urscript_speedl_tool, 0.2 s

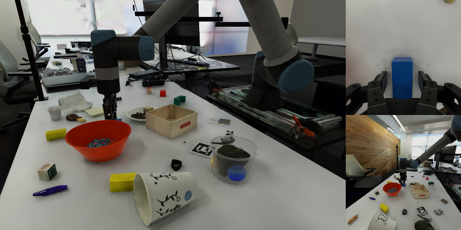R -215 328 726, 0 100 0, -10 0 100, 47. Camera 358, 0 39 92, 100 0 0

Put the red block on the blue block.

speedl(in_tool([0.000, 0.000, -0.012, 0.00, 0.00, 0.00]), a=5)
rq_move(114)
